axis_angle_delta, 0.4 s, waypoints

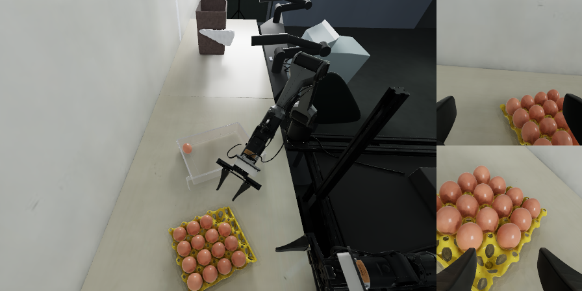R 316 67 137, 51 70 -50, 85 -47 22, 53. L 185 309 224, 99 8 -12, 9 -99 5, 98. Camera 330 399 736, 3 -66 -75, -100 -5 0

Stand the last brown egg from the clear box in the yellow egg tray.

right position: 6.6 -10.7 -1.4; rotation: -0.98 -0.18 -0.10 27.5; gripper: 5.4
left position: 0.0 0.0 0.0
